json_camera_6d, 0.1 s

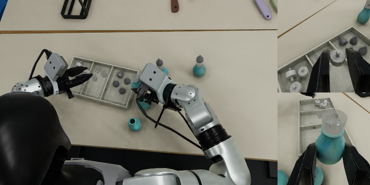R -2 -22 729, -74 -22 64, 48 -84 27, 28. L -150 -57 762, 79 -36 49, 58 70 -42, 19. Camera 742, -18 -37 -91
{"right": {"position": [-0.002, -0.022, 0.729], "rotation": [-0.476, -0.503, -0.721, 0.480, -0.836, 0.266], "gripper": 0.028}, "left": {"position": [-0.150, -0.057, 0.762], "rotation": [0.197, -0.617, -0.762, 0.576, 0.702, -0.419], "gripper": 0.019}}

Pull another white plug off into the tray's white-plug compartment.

{"right": {"position": [-0.002, -0.022, 0.729], "rotation": [-0.476, -0.503, -0.721, 0.479, -0.836, 0.267], "gripper": 0.000}, "left": {"position": [-0.192, -0.056, 0.815], "rotation": [0.185, -0.663, -0.725, 0.673, 0.623, -0.399], "gripper": 0.000}}
